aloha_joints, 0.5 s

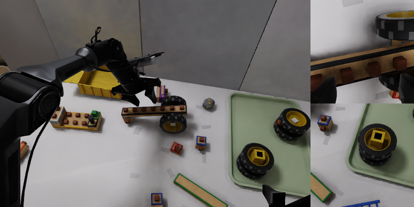R joints 21 35 -27 -5 40 6, 196 -243 217, 68 23 -70, 31 -95 -1, 99. L joints -12 124 -97 -26 60 -4, 440 129 105, 7 -41 -91, 6 -91 41, 57. Camera -20 -9 693, 61 14 -78, 22 -97 0
[-0.207, 2.156, -1.685, -0.460, 1.041, -0.073, 0.57, 0.368, 0.619, -0.471, -0.094, 0.693, 0.099, 0.99]

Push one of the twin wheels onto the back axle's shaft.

[-0.175, 2.128, -1.654, -0.474, 1.051, -0.478, 0.58, 0.368, 0.619, -0.471, -0.094, 0.693, 0.099, 1.00]
